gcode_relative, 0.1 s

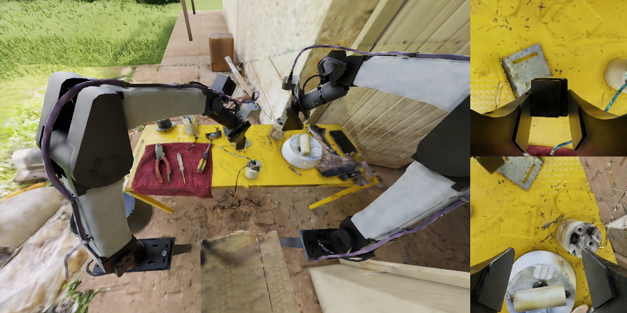R 421 -212 152, 28 62 -73, 92 -40 2, 87. L 388 -24 92, 12 -67 -73, -98 -21 4, 41. Camera 18 24 515, 54 -5 -84, -5 -100 2

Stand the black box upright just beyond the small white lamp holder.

T1 G91 G1 X5.7 Y-6.1 Z-1.6 A0.3 B0.0 C0.0 S86.7
T2 G91 G1 X-7.0 Y-5.4 Z-3.8 A0.0 B0.0 C0.0 S0.0
